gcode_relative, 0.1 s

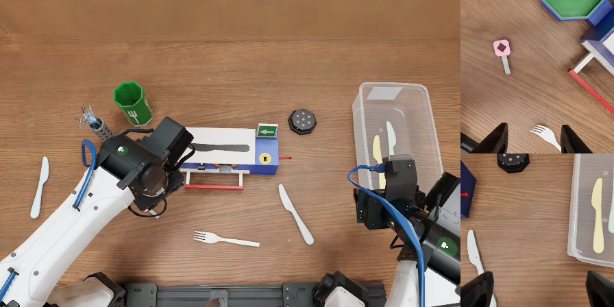R 209 -317 211, 57 5 -82, 8 -100 -1, 66. L 230 125 175, 11 8 -99, 63 -78 1, 38. Camera 53 -32 861, 35 1 -94, -1 -100 -1

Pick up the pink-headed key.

T1 G91 G1 X0.0 Y0.0 Z0.0 A0.0 B0.0 C0.0 S66.4
T2 G91 G1 X-4.3 Y7.6 Z-12.9 A-0.1 B0.7 C1.5 S37.0
